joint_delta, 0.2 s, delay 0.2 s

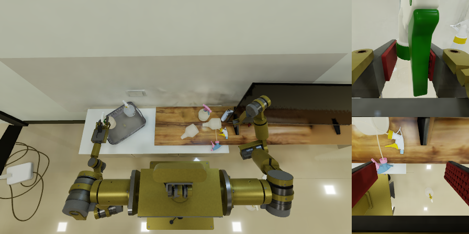R joints -58 85 -109 116 25 -142 -146, 412 -418 258, 0 1 -100, 1 -100 -1, 83. L joints -65 -90 73 -96 67 -18 -70, 519 557 161, 98 -1 -21, -1 -100 0, 30. Camera -9 2 1410, 39 2 -92, 0 -100 -2

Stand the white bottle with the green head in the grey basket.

L479475480539485471544470
